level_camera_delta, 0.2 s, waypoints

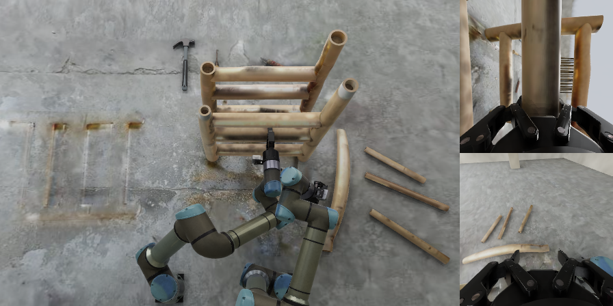R 416 1715 330, 57 80 -21, -33 0 -94, 88. L 210 1807 700, 0 20 98, -2 -98 20, 73. Camera 2158, 1 95 31, 100 -1 0

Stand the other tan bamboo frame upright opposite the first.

R500500500 L499503500500500500459
